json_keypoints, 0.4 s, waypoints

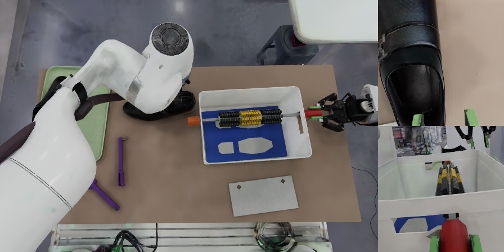R 521 -424 102, -4 100 0, 100 4 -2, 29. L 604 35 143, 13 0 -99, 99 4 13, 36. Camera 305 3 847, 23 -1 -97, -2 -100 0
{"right": {"points": [524.7, -544.0, 101.8, 496.0, -425.0, 102.6, 545.0, -423.2, 101.5]}, "left": {"points": [588.2, 34.8, 261.6, 632.1, 36.1, 146.5, 576.6, 34.1, 139.0]}}

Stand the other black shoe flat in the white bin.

{"right": {"points": [525.0, -544.0, 102.6, 510.9, -424.5, 106.1, 529.0, -423.8, 97.5]}, "left": {"points": [593.7, 39.6, 227.1, 638.6, 38.9, 112.3, 582.8, 38.0, 104.3]}}
